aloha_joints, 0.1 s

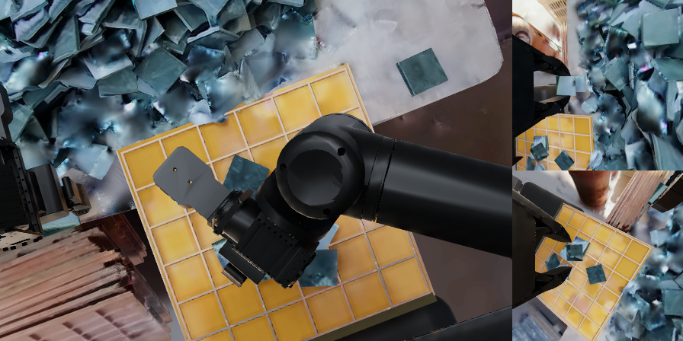R joints -19 -9 56 -81 -83 66 -64, 234 12 45, 4 1 -100, 50 -87 1, 58. L joints -26 32 -40 -72 90 66 47, 362 228 42, 1 -3 -100, -6 -100 3, 46. Camera 165 43 1002, 16 -6 -99, -37 -93 0
[-0.458, 0.559, -0.691, -1.265, 1.563, 1.159, 0.814, 0.49, -0.332, -0.158, 0.973, -1.412, -1.457, 1.157, -1.123, 0.61]

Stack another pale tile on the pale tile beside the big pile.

[-0.458, 0.561, -0.690, -1.263, 1.562, 1.157, 0.816, 0.44, -0.362, -0.166, 1.029, -1.401, -1.495, 1.116, -1.123, 0.62]
